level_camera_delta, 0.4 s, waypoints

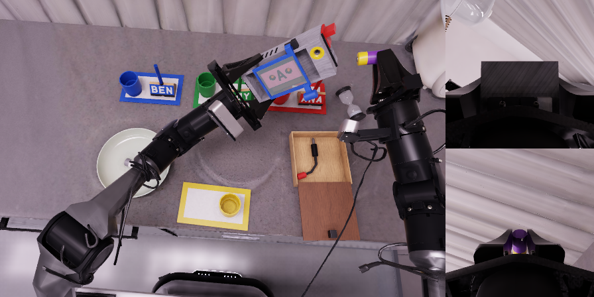R 269 390 302, -14 -14 98, 27 95 18, 21. L 86 458 321, 81 -40 43, -58 -69 44, 70. Camera 762, 1 94 35, 100 -1 0

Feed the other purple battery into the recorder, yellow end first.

R469476509519479479479 L500500500500500499459
